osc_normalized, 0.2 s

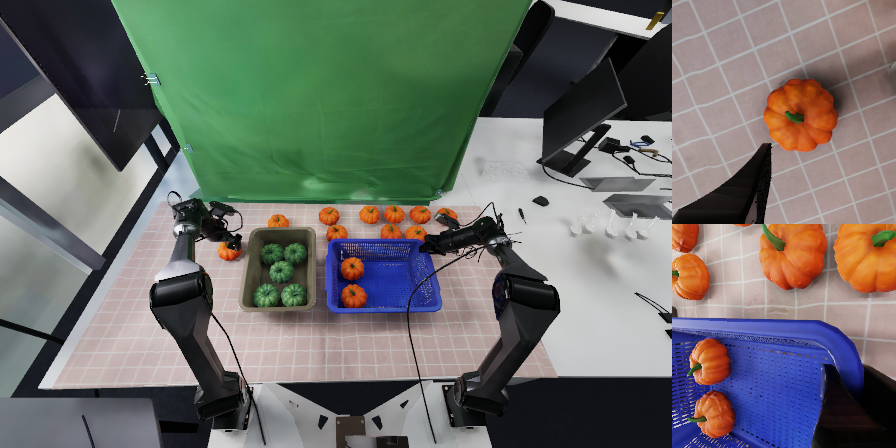R 428 -272 92, 25 52 -82, 1 -85 -53, 18. L 444 404 110, 23 -6 -97, -37 -93 -3, 97. Camera -68 57 852, 62 -3 -78, -1 -100 3

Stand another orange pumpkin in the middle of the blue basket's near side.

[0.000, 0.000, 0.000, 0.000, 0.000, 0.000, 0.74, 0.014, 0.023, -0.041, -0.008, 0.003, -0.006, -0.96]
